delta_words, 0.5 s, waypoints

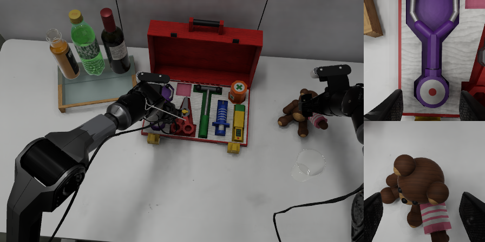R 348 825 441, -7 87 49, 99 0 13, 72. L -70 887 433, 3 96 27, 99 0 -13, 51. Camera 954, 0 91 42, 100 0 0

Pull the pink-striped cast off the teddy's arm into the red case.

R left 3 down 32 away 23 open 1 L right 0 open 1
